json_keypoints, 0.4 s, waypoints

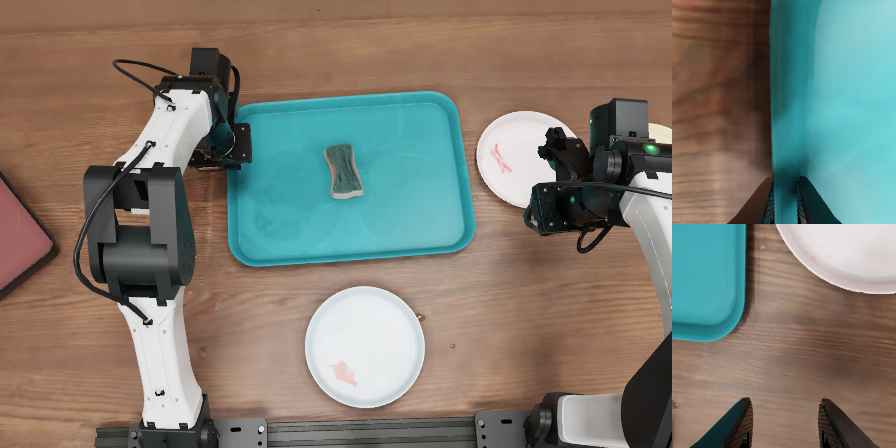R 298 -254 134, 13 20 -97, 10 -98 -19, 32. L 453 222 22, 7 -1 -100, 5 -100 1, 11. Camera 25 33 923, 33 1 -94, -3 -100 -2
{"right": {"points": [282.1, -278.3, 250.3, 294.9, -229.2, 138.5, 300.3, -279.8, 128.9]}, "left": {"points": [444.4, 222.5, 141.5, 453.9, 206.2, 22.0, 452.5, 237.5, 21.7]}}

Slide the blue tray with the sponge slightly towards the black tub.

{"right": {"points": [282.0, -278.2, 250.3, 294.9, -229.1, 138.5, 300.3, -279.8, 128.9]}, "left": {"points": [445.4, 222.2, 141.5, 455.4, 196.9, 21.9, 453.1, 248.5, 21.9]}}
